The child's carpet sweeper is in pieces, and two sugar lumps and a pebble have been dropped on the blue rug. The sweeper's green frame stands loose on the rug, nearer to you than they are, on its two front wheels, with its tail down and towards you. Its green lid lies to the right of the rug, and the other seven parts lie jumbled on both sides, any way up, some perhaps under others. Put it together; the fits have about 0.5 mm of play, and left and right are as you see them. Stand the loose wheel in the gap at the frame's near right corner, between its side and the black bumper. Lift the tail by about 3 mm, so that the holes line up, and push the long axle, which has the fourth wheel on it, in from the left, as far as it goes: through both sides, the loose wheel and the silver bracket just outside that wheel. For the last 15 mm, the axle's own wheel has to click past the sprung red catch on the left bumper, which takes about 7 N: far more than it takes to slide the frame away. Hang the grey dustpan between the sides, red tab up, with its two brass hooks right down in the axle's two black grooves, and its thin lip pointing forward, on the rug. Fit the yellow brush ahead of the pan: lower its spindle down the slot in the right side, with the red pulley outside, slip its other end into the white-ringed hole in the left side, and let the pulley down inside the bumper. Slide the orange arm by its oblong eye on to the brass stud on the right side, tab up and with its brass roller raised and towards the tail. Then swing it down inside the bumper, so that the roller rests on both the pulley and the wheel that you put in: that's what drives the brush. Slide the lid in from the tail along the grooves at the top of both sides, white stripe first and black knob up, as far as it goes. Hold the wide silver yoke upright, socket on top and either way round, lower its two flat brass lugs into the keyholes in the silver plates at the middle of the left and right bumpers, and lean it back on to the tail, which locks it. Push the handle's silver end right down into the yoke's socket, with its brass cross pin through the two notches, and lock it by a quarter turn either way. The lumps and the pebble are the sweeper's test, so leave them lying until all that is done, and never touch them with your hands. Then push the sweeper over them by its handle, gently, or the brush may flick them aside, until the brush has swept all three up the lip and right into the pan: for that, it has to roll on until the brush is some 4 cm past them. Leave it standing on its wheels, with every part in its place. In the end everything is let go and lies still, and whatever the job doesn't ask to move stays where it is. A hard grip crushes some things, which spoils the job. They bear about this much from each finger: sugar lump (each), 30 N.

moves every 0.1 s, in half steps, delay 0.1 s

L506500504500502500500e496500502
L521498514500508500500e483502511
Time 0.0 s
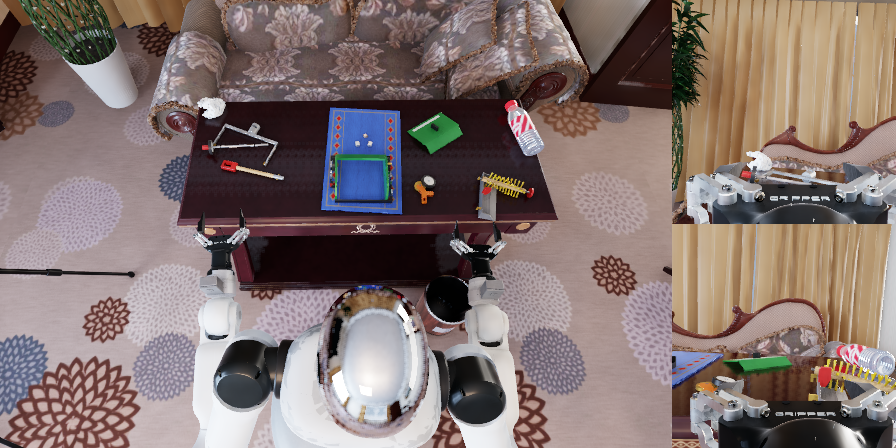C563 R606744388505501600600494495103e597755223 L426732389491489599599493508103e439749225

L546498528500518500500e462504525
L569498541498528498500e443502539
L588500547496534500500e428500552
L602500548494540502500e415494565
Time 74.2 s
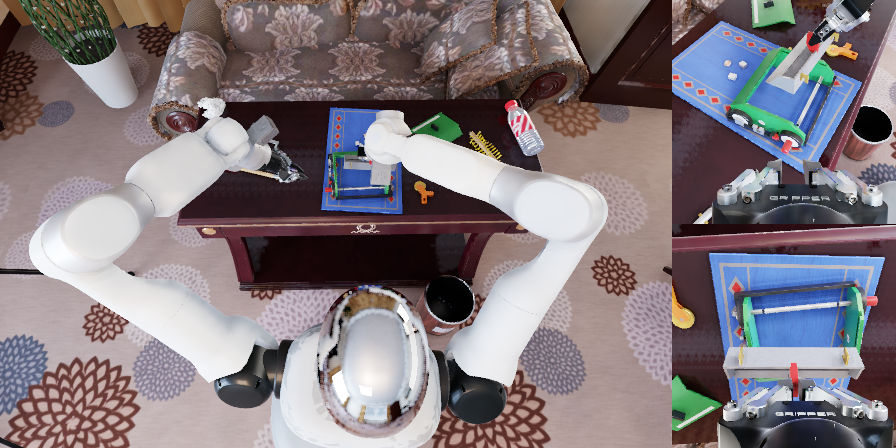C563 R530722423498587550400496502008e595626327 L484720406550582528549500413024e415620310

R486522501500492500493
R488520499
R490516499500496500493
R488516499500496500493e511520515
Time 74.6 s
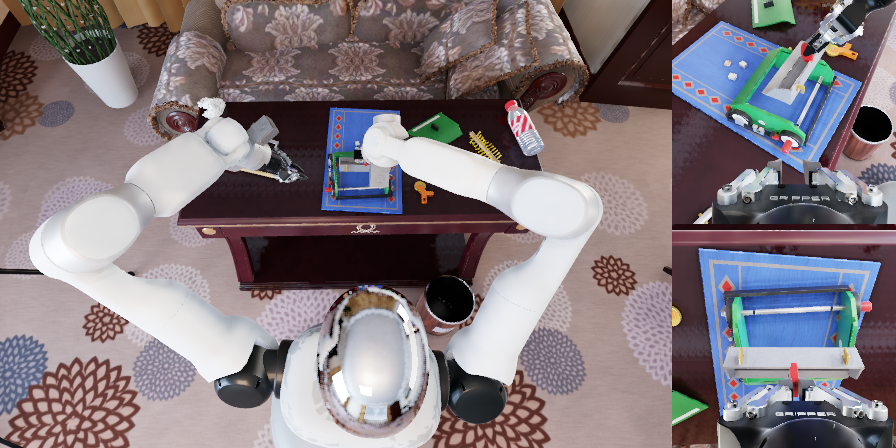C563 R527725424495586550400496498008e595628329 L484720406550582528549500413024e415620310

R490516499500496500493e513522515
R488514499498496502494
R490508499
R494504500
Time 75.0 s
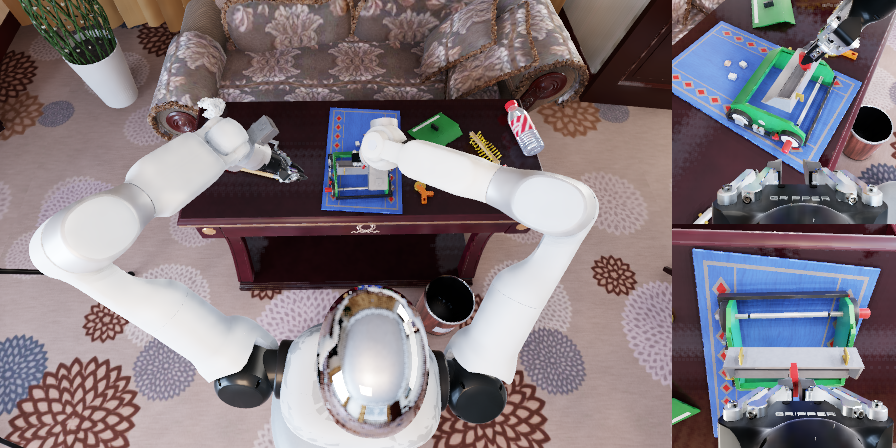C563 R526728424494587550400496495008e596631331 L484720406550582528549500413024e415620310

hold
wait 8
R500504500
R500508500
R500510498502498500494
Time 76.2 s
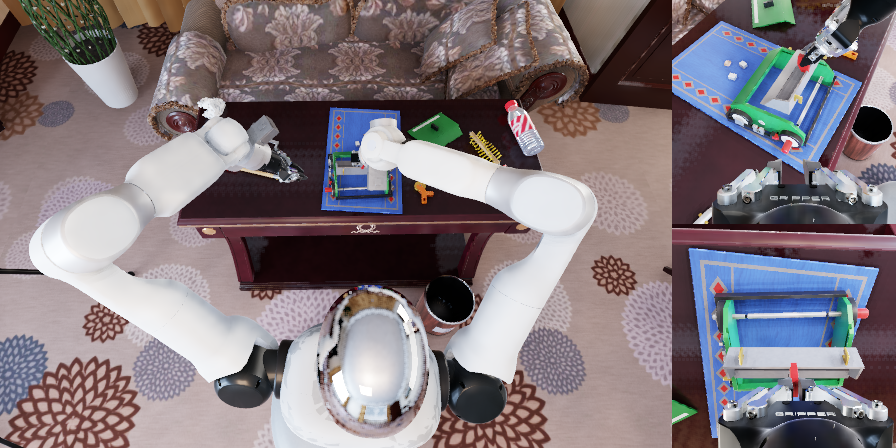C563 R525729424494586550400496495008e596632332 L484720406550582528549500413024e415620310

R500512498504498500493
R502520496e515516509
R504526496e515520511
R506518496
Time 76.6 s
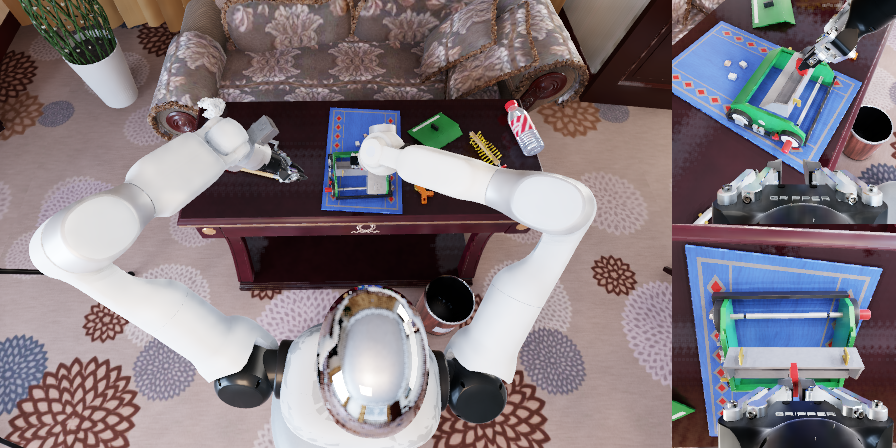C563 R524731424493585552400496494008e597633333 L484720406550582528549500413024e415620310

R508506497
R506502500500500498493
R502504498500500494493
R502506498499500492493
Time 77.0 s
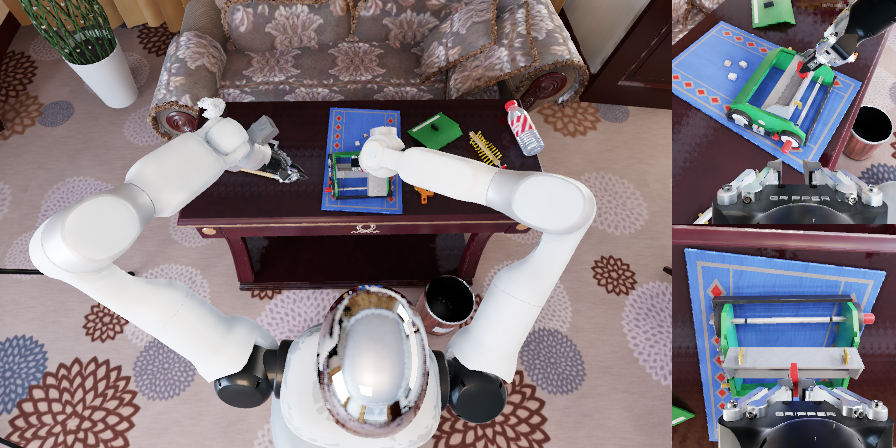C563 R525733424494585551400497494008e598635334 L484720406550582528549500413024e415620310

R500506500499500492494
R502510500e499512512
R502516498e507518511
R502518496
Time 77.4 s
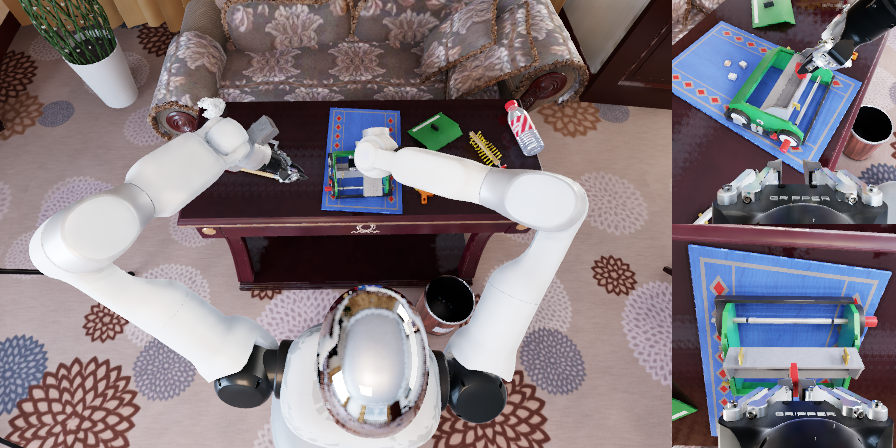C563 R524733425497585552400501493008e595635335 L484720406550582528549500413024e415620310

R501516492
R501516490
R501520490
R501526490e509518511
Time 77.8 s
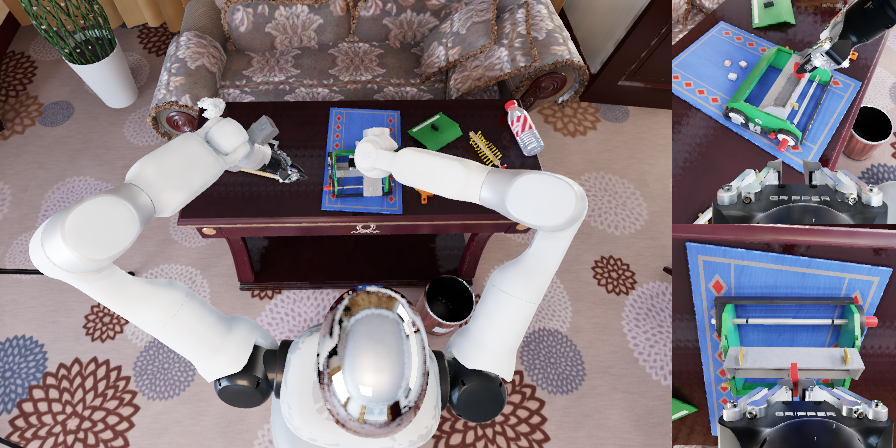C563 R524733425497585553400500494008e596636336 L484720406550582528549500413024e415620310

R501524490e509518511
R501524486
R501520486
R501520486
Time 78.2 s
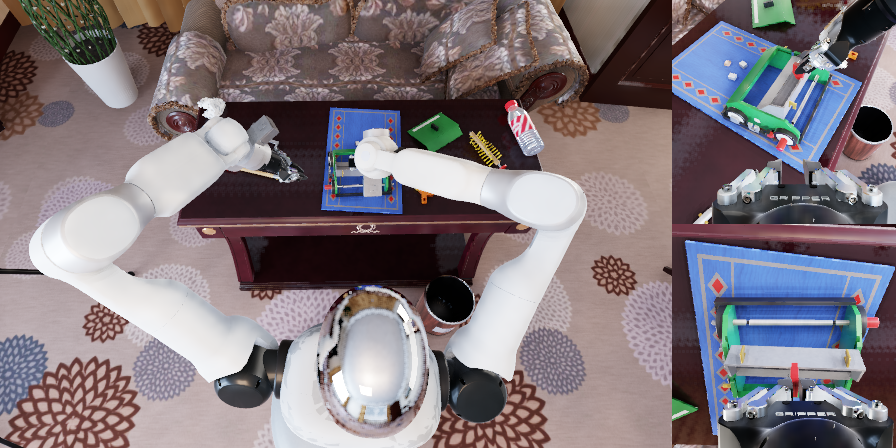C563 R525734426497584553400500494008e597638337 L484720406550582528549500413024e415620310

R501520486
R501520486
R501520486
R501518486
R501518486
R501520486
R501520486
R501518486
R501518486
R501504486
R501488486
R499474488
R500462496
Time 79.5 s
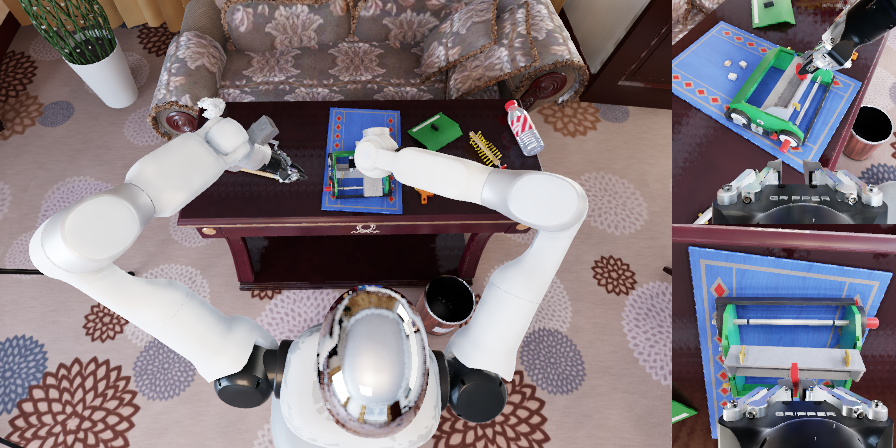C563 R524733424497586551400501494008e597637336 L484720406550582528549500413024e415620310

R502472502
R502486502
R504500500
R504500500
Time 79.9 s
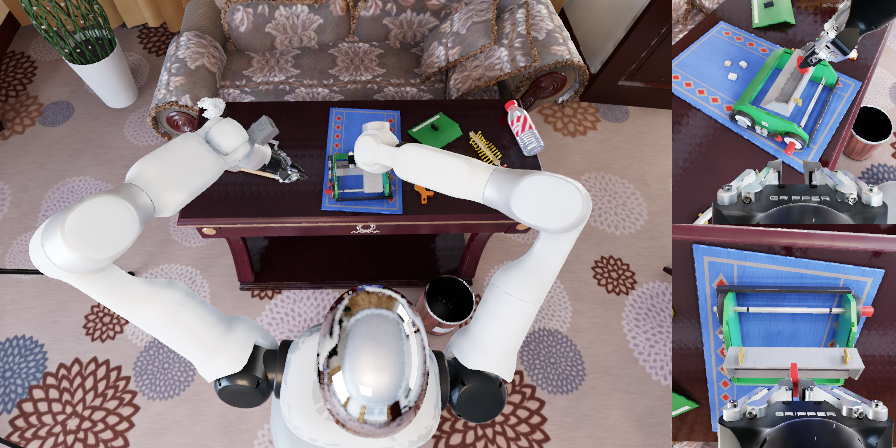C563 R524729424497586551400501493008e597636335 L484720406550582528549500413024e415620310

R504500500
R504500500
R504500500
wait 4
R502502496
R503506492
R503510490501500508494
R501510490499500514494
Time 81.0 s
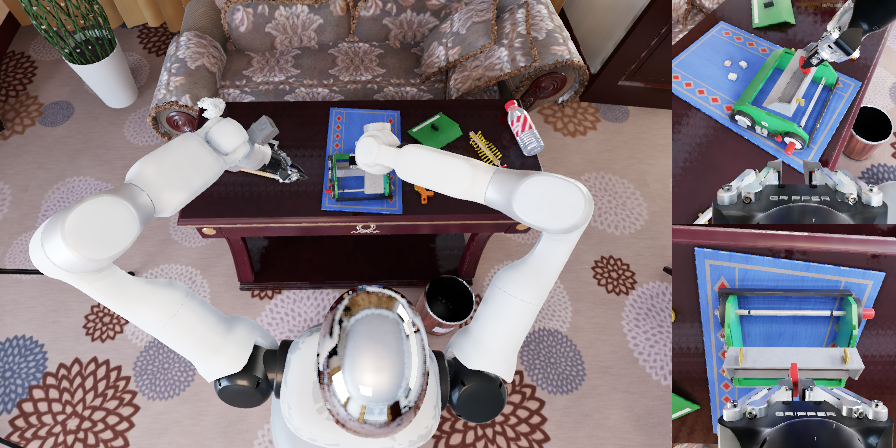C563 R525729423497586551400501494008e598636334 L484720406550582528549500413024e415620310

R504518494499500510494
R500526498
R500520498
R504510498
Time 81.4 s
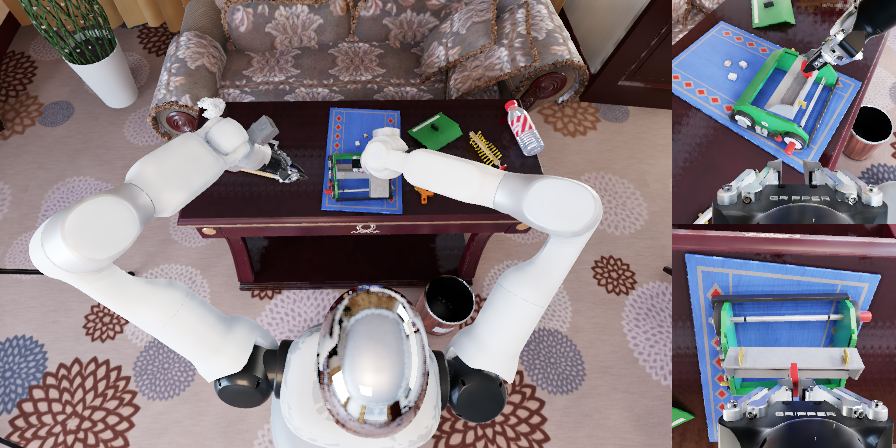C563 R525732422492585551400494494008e603638334 L484720406550582528549500413024e415620310

R504502500
R506502500
R502504500500500496494
R500506500499500492494
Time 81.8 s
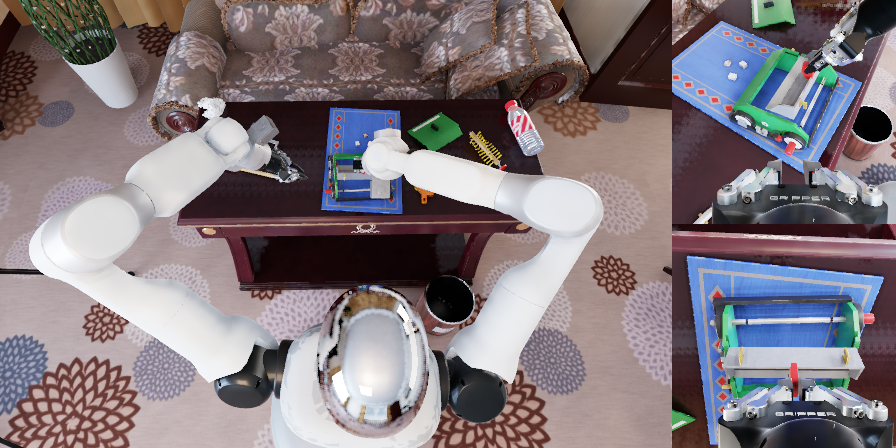C563 R526733422492586551400494494008e603638334 L484720406550582528549500413024e415620310

R498508500501500490494
R498508500501500490494
R498510500500500494494
R498514502
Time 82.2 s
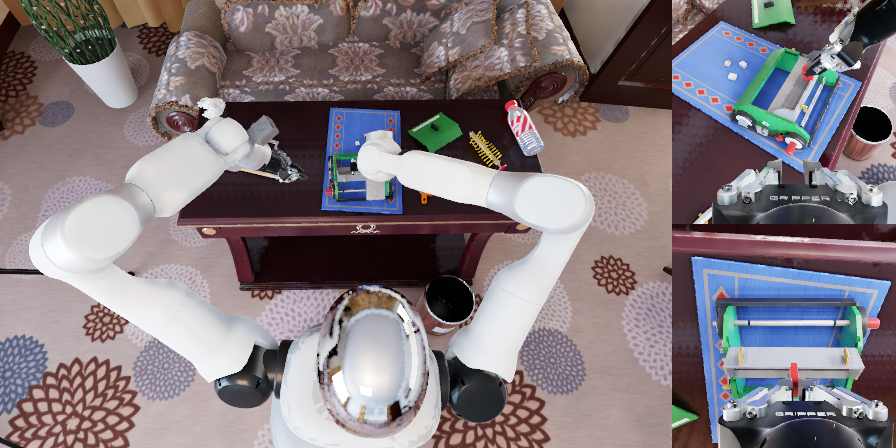C563 R525734422497586551400500493008e599637335 L484720406550582528549500413024e415620310

R500510502
R498508500
R498504500
R498510500e505514508
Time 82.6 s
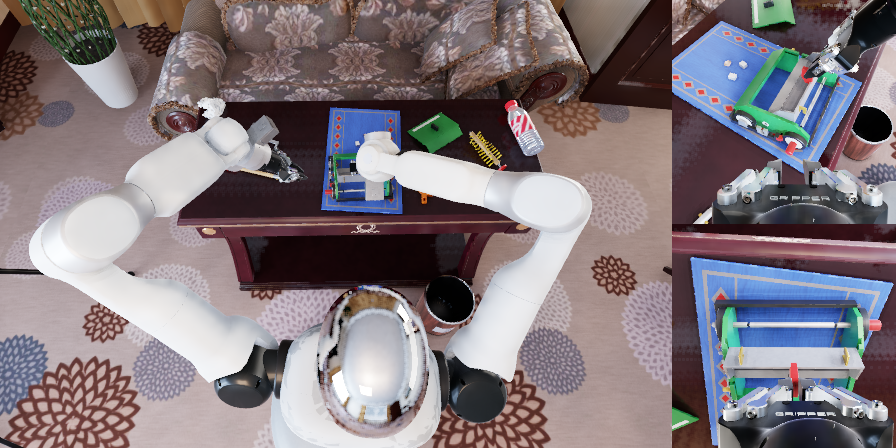C563 R525735422497586551400500494008e599638336 L484720406550582528549500413024e415620310

R500514500e505516510
R498510498
R498504500
hold
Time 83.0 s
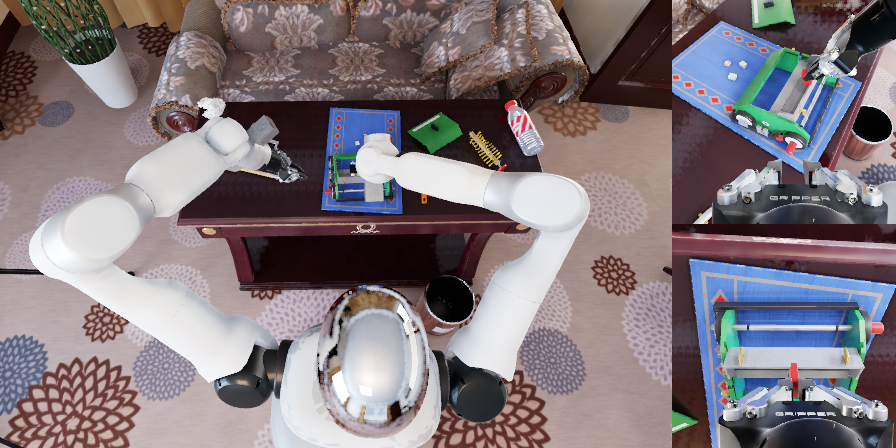C563 R525737422497586551400501494008e599639337 L484720406550582528549500413024e415620310

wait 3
R498514500
R500526500
R500524496
R500524494
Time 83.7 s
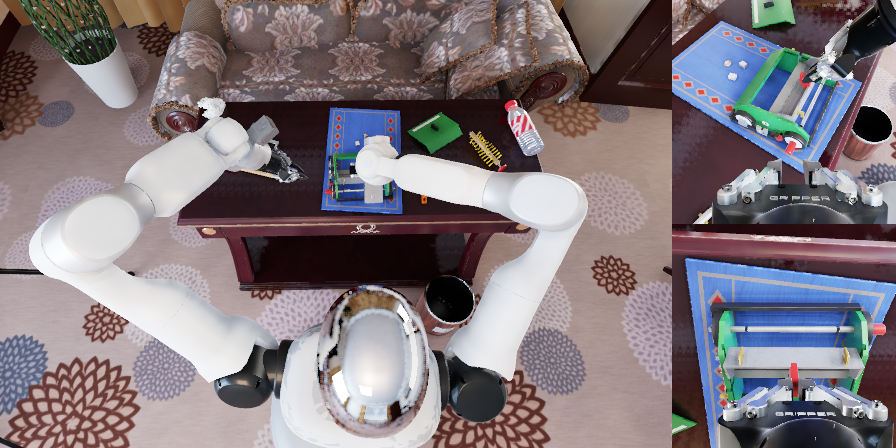C563 R525739422497586551400500494008e599641338 L484720406550582528549500413024e415620310

R498522498
R500524496500498500494
R500518496
R500518494
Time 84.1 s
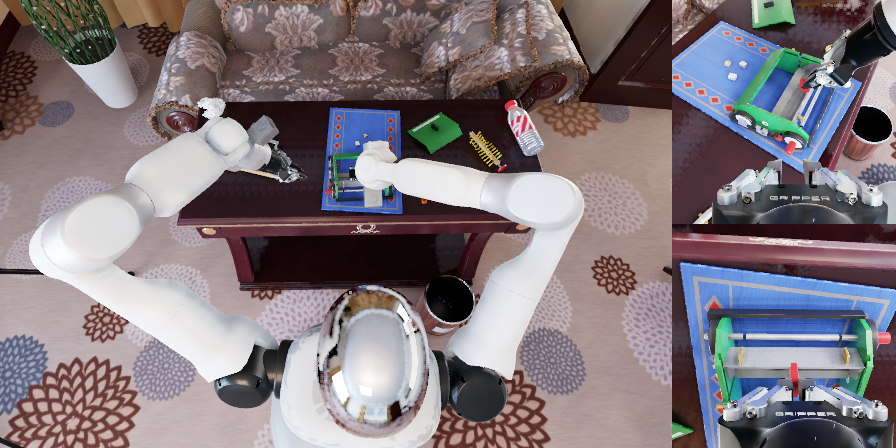C563 R525743422497586552400501493008e599642339 L484720406550582528549500413024e415620310

R500518494
R502518494e508514505
R502514494e510514505
R500506496
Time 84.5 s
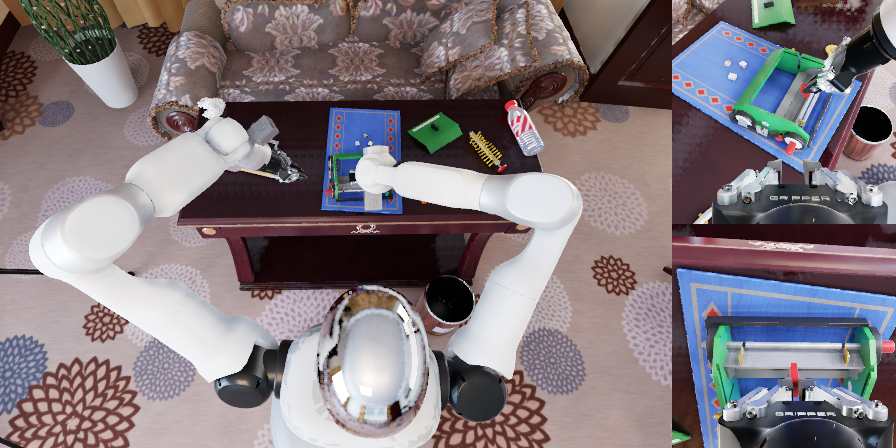C563 R525745422497586552400501493008e599643340 L484720406550582528549500413024e415620310

hold
hold
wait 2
R500508500
R500514500
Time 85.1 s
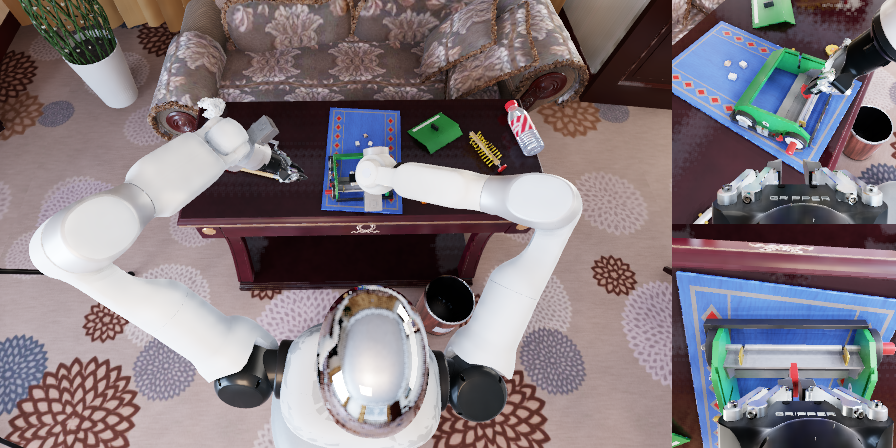C563 R525746421497586552400500493008e600645340 L484720406550582528549500413024e415620310

R500514498
R500514498
R500516498
R500516498
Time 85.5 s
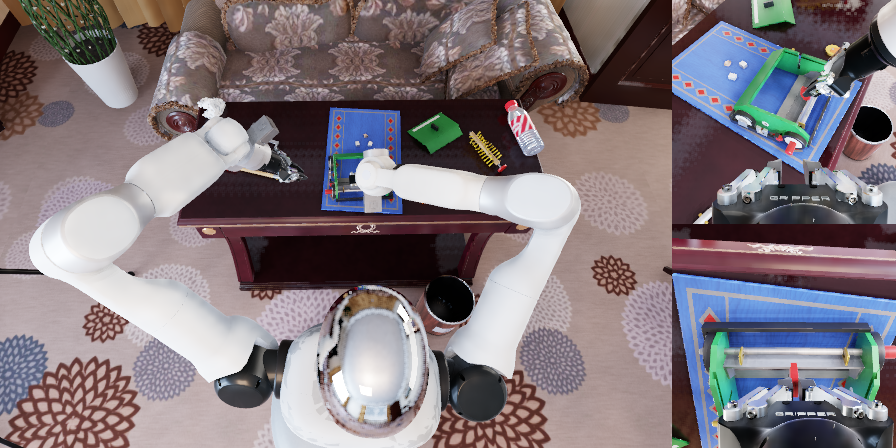C563 R525748421497586552400500493008e600645341 L484720406550582528549500413024e415620310

R500512498
R500506498
hold
hold
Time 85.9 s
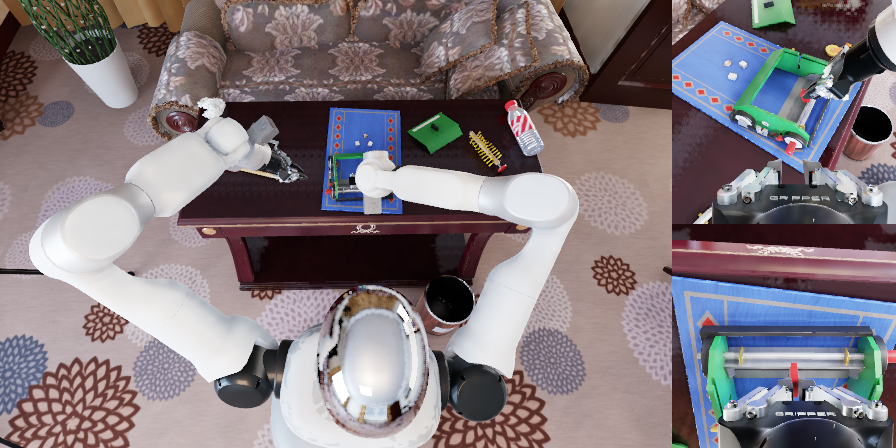C563 R525749421497586552400500493008e600646341 L484720406550582528549500413024e415620310

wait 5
R500502498500500500516
R500502498500500500516
R500502500500500500513
R500498504
R500498504
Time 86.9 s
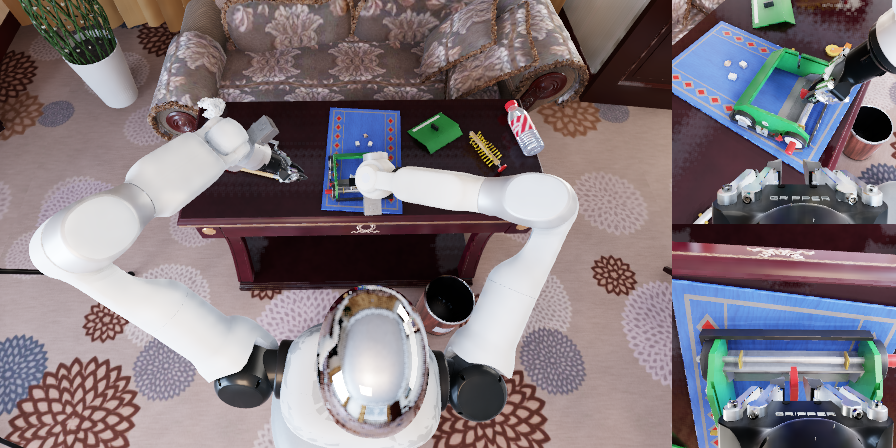C563 R525750421497586551400500493022e600646341 L484720406550582528549500413024e415620310

R500496502
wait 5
R501474486
R504448470
R499424466
R499420466
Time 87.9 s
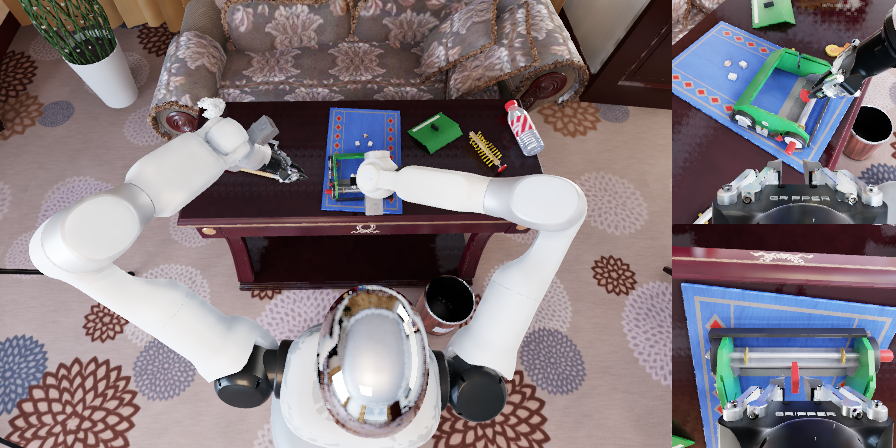C563 R526744417497586551400500494022e602643338 L484720406550582528549500413024e415620310

R519432484503508510500
R540448499501518518500
R561478505500526524506e561500459
R563496507500528526506e561510459
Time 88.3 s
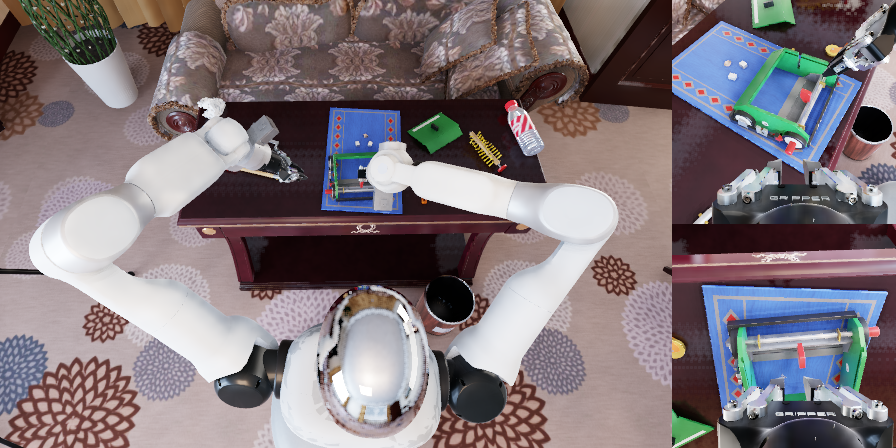C563 R530732415495585552400494500022e609639331 L484720406550582528549500413024e415620310

R569510504500528526506
R567510505500528526500
R566512503498528526500
R564512503498528526500
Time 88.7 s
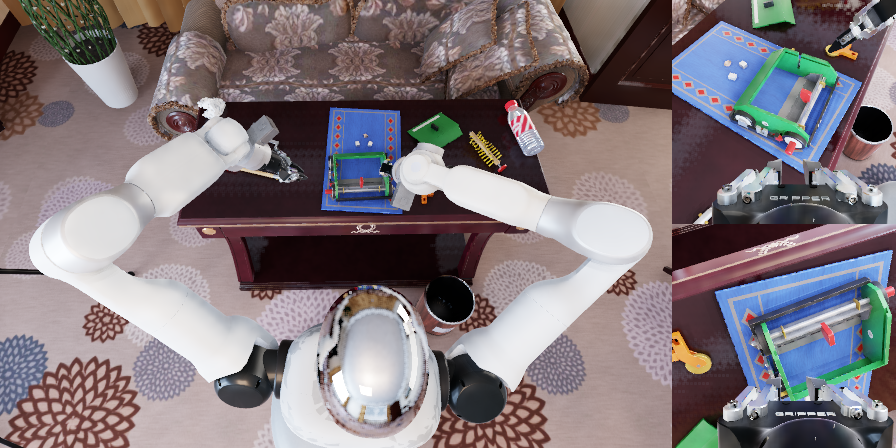C563 R543731417489583555405475520028e621643323 L484720406550582528549500413024e415620310

R565512505500528526505
R565512505500528526500
R564512503498528528505e545526456
R564512503498528528500e540526455
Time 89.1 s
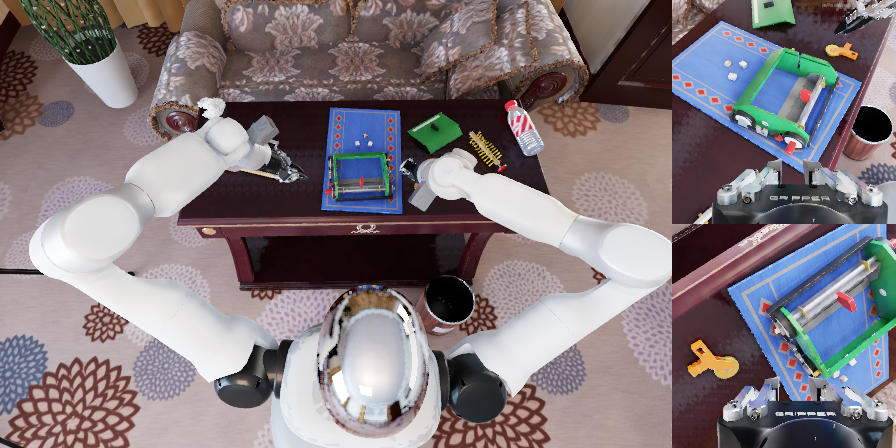C563 R557733419484580558420455540032e634651314 L484720406550582528549500413024e415620310

R567510507500530526500
R565508507500530526500
R563510505500528526500
R565512505500528526500
